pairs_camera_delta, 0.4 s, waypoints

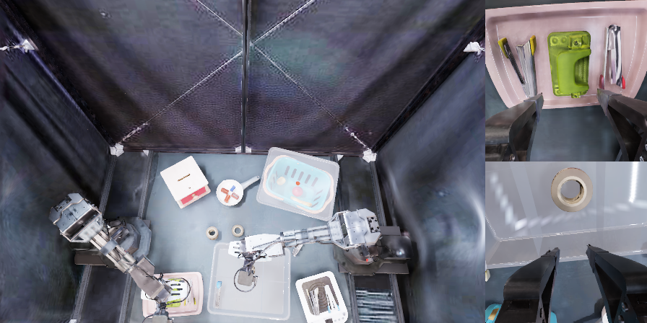R 31 346 1116, 1 43 90, -98 -16 9, 28. L -260 466 1084, -1 43 90, -100 4 -3, 61. Camera 1250, 1 -44 -90

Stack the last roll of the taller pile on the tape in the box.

R: position x=-24 y=-78 z=+62 rotation rx=-0.1 ry=+3.7 rz=+9.9 grip=+6 | L: position x=+0 y=+0 z=+0 rotation rx=+0.0 ry=+0.0 rz=+0.0 grip=+1
